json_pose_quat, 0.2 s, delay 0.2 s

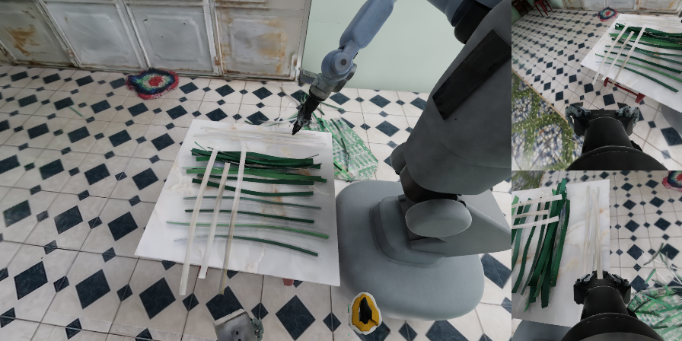R 385 -279 15, 34 12 -93, 2 -99 -12, 17. L 532 434 152, 39 -28 -87, -82 -53 -20, 103. Camera 448 457 722, 7 -59 -80, -99 -13 0
{"right": {"position": [0.385, -0.279, 0.015], "rotation": [0.063, -0.983, 0.001, -0.175], "gripper": 0.017}, "left": {"position": [0.532, 0.434, 0.152], "rotation": [0.025, 0.839, -0.483, 0.249], "gripper": 0.103}}

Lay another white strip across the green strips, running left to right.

{"right": {"position": [0.383, -0.279, 0.032], "rotation": [0.061, -0.983, 0.001, -0.173], "gripper": 0.000}, "left": {"rotation": [0.026, 0.839, -0.483, 0.249]}}
